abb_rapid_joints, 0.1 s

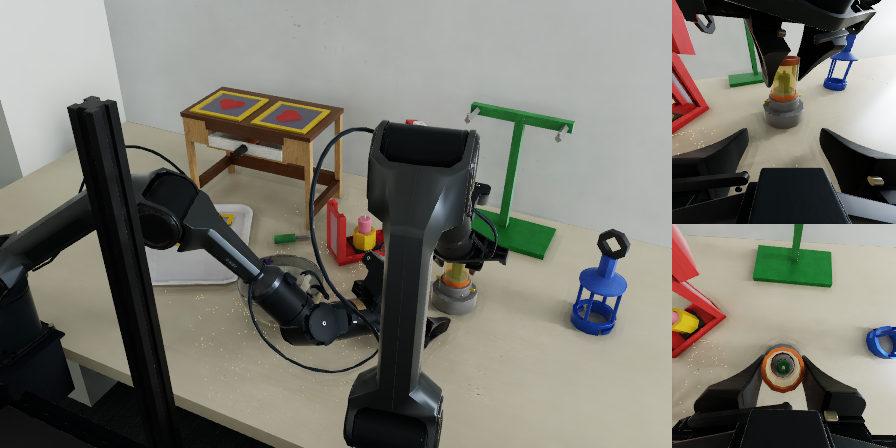R joints 13 100 -54 -16 16 24, 406 -249 83, 53 0 -85, 0 -100 0, 44. L joints -69 148 -94 -60 -45 37, 341 -214 24, 83 -46 -32, -48 -88 -1, 95. Camera -442 -448 706, 75 37 -54, 44 -90 0
T_ROB_R: MoveAbsJ [13.2,99.9,-53.6,-15.9,16.0,24.1], vmax, fine, tool0;
T_ROB_R: g_MoveTo 44.3;
T_ROB_L: MoveAbsJ [-69.1,148.0,-93.8,-59.9,-45.1,36.6], vmax, fine, tool0;
T_ROB_L: g_MoveTo 94.7;

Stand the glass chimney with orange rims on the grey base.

T_ROB_R: MoveAbsJ [13.2,99.9,-53.6,-16.0,15.8,24.1], vmax, fine, tool0;
T_ROB_R: g_MoveTo 37.0;
T_ROB_L: g_MoveTo 95.9;
